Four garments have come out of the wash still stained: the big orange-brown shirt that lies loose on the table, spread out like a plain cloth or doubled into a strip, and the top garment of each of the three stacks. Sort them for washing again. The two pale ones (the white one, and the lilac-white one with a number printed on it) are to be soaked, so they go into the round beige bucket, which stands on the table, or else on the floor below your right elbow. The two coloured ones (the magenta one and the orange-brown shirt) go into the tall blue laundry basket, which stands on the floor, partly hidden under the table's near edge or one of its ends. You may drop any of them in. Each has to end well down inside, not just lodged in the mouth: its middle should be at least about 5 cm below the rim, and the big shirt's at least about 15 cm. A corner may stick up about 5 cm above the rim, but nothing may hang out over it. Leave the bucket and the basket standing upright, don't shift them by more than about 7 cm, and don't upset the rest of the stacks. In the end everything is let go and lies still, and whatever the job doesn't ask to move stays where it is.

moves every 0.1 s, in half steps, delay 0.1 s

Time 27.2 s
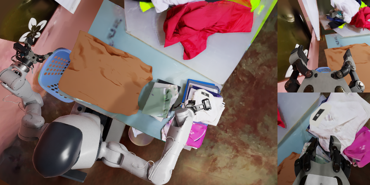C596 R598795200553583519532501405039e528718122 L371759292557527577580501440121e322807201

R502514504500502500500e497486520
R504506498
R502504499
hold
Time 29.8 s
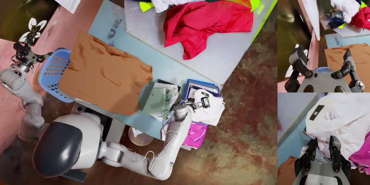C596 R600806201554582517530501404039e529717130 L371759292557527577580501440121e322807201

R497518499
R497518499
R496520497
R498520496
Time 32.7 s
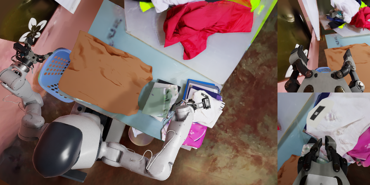C596 R598799199550586512524499403009e526712132 L371759292557527577580501440121e322807201

R482364492501508502491
R470374482504508503491
R464380476505506502491
R451396468505504504491e431442469
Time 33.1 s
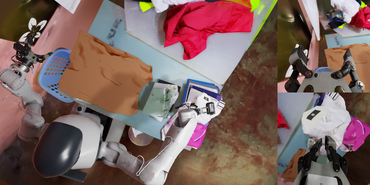C596 R592776196547588508518499402009e516701129 L371759292557527577580501440121e322807201

R447406461506502503491e425446463
R444414451506502503491
R439420447509502504491
R446434452508502502491
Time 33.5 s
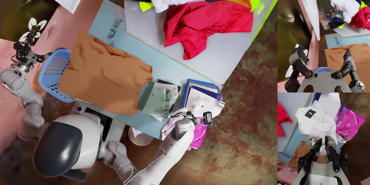C596 R580761186541591509515503401009e503692121 L371759292557527577580501440121e322807201

R456444456507500501491e435480456
R459452458507500501491e435482465
R459458454507502501491
R456462453508502502491
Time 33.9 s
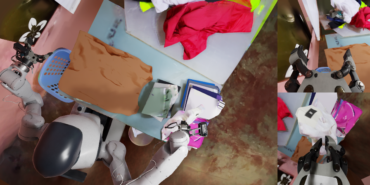C596 R569752176538592512514507401009e491688112 L371759292557527577580501440121e322807201

R456466456506502503491
R456472453505502502491
R456478449506502503491
R456480449508502502491
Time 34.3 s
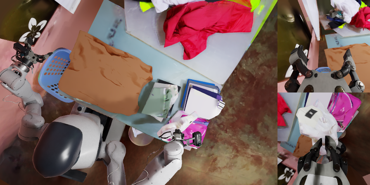C596 R559748166533593514511511401009e481688103 L371759292557527577580501440121e322807201

R457490450508502502491e441512462
R456500449506502503492e441514463
R455504447506504506492
R457512450506504506492
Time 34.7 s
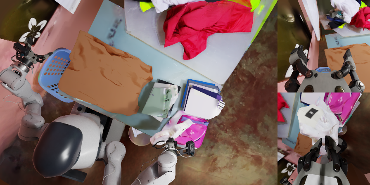C596 R549749156529594517509515402009e470691095 L371759292557527577580501440121e322807201

R460518451506504506492
R461522453506504506492
R465528453506504506492
R465534453504502507492
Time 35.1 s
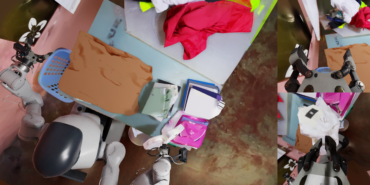C596 R540754146523596519505518402009e462696089 L371759292557527577580501440121e322807201

R466534455504502507492
R469536455503504505492
R472540456503504505492
R472542456504502507492
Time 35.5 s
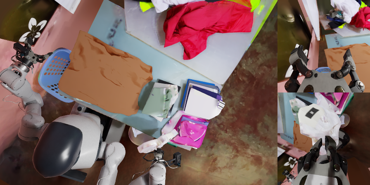C596 R533763136517597520501520402009e455701084 L371759292557527577580501440121e322807201

R475542454504502507492
R478544455502502508492e470514496
R478544455501502506492e472510499
R480544451501502506492
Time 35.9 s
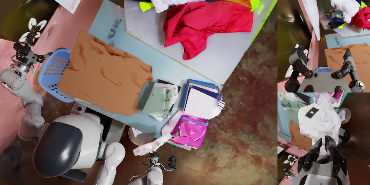C596 R527773127510597521499521402009e449705081 L371759292557527577580501440121e322807201

R483546452501500506492
R484546454501500506492
R486548458501500506492
R490550456500500504492e495504498
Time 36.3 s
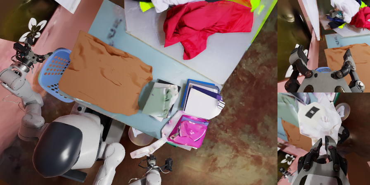C596 R523783117504598520498520402009e446708080 L371759292557527577580501440121e322807201

R490550456500498504492e498500501
R491552455498498505492
R495554457498498505492
R497554461
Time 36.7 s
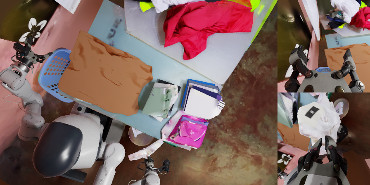C596 R520794108499598519499519402009e447709079 L371759292557527577580501440121e322807201

R499558464499498503492
R500560466499496503492e524510485
R501560468499494503492e525512484
R501562468
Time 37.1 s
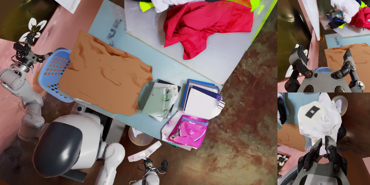C596 R518806100496598517501517401009e450712075 L371759292557527577580501440121e322807201

R503566476499496503492
R502566478
R504568482498496501492
R504568482498496501492
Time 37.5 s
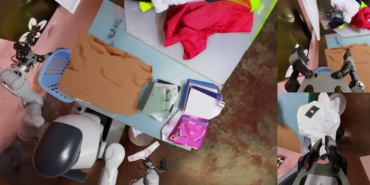C596 R518820094493599515503515401009e456717072 L371759292557527577580501440121e322807201

R505568484500494500492
R506570485500494500492
R505572488498496501492
R506570490497496499492
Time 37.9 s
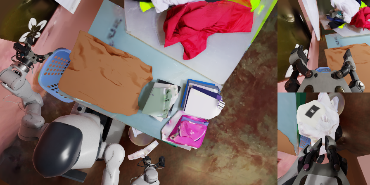C596 R518834090491599513506513401009e462723068 L371759292557527577580501440121e322807201

R507570492499494498492
R505572493499494498492
R505572493
R504572495497496499492
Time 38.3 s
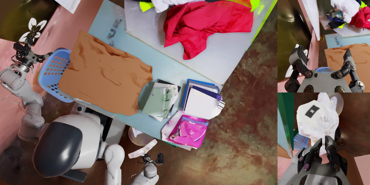C596 R517849087491599510510511401009e469731065 L371759292557527577580501440121e322807201

R506572494496494497492
R506570499497494499492
R504572498497496499492
R504574500496494497492
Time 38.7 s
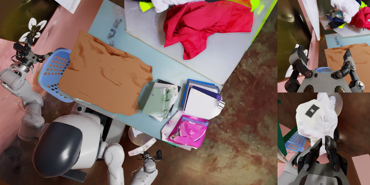C596 R517863086491599507513508401009e476739063 L371759292557527577580501440121e322807201

R504572498496494497492
R503572501496494497492
R503574501496496497492
R501572502496496497492
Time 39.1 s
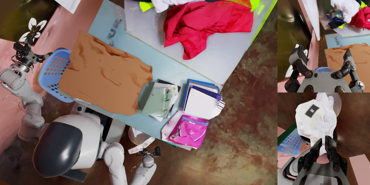C596 R516878084491600503517504402009e481749063 L371759292557527577580501440121e322807201

R501572502495494496492
R500574504495494496492
R500574504496496497492
R501572506498496496492
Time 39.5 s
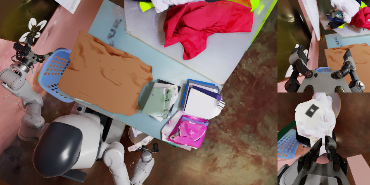C596 R514893084492600498521500402009e485761065 L371759292557527577580501440121e322807201

R503572505497496495492
R501572506496496497492
R502574508496496497492
R507574508
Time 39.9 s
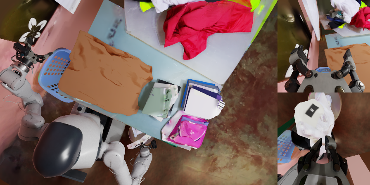C596 R512907083493600495524496403009e487773068 L371759292557527577580501440121e322807201

R504574507498498496492
R506570506
R505562509
R507552508
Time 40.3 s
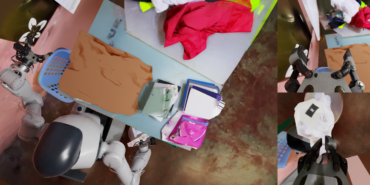C596 R512921083494600492526494404009e488785073 L371759292557527577580501440121e322807201

R506542506
R506528506501500497492
R506522506
R506522506
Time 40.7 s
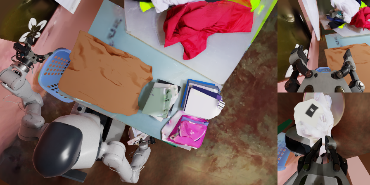C596 R512929084495600492526494404009e487792078 L371759292557527577580501440121e322807201

R506520503
R506516503
R506516503
R506516503
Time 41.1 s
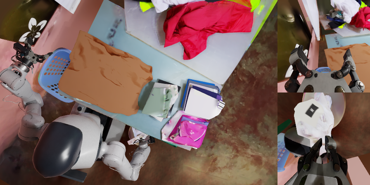C596 R512932084495600492526494404009e487795080 L371759292557527577580501440121e322807201

R506514503
R505512504
R505508504
R505504504
